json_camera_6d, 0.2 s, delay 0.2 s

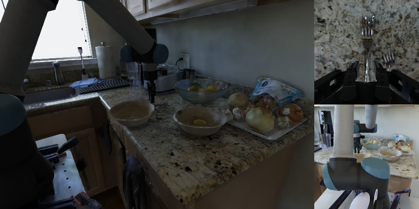R -29 -33 928, 4 93 36, 22 34 -91, 30. Camera 350, -4 -93 -36
{"arm": {"position": [-0.029, -0.033, 0.928], "rotation": [0.974, -0.116, 0.196, 0.224, 0.345, -0.911], "gripper": 0.030}}

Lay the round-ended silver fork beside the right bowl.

{"arm": {"position": [-0.028, -0.011, 0.936], "rotation": [0.974, -0.115, 0.197, 0.225, 0.344, -0.912], "gripper": 0.030}}
